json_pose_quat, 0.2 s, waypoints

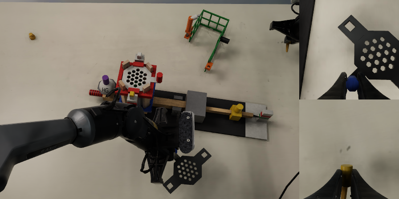R 517 -414 61, 33 -9 -94, -24 -97 0, 13. L 168 -42 81, -2 -49 -87, -100 8 -2, 13. Camera -4 23 705, 44 -2 -90, -1 -100 1
{"right": {"position": [0.517, -0.414, 0.061], "rotation": [0.022, 0.977, -0.121, 0.174], "gripper": 0.013}, "left": {"position": [0.168, -0.042, 0.081], "rotation": [0.178, 0.653, -0.714, 0.180], "gripper": 0.013}}

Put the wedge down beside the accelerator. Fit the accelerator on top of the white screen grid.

{"right": {"position": [0.475, -0.305, 0.082], "rotation": [-0.017, 0.990, 0.001, 0.143], "gripper": 0.000}, "left": {"position": [0.210, -0.027, 0.173], "rotation": [0.186, 0.679, -0.685, 0.189], "gripper": 0.000}}
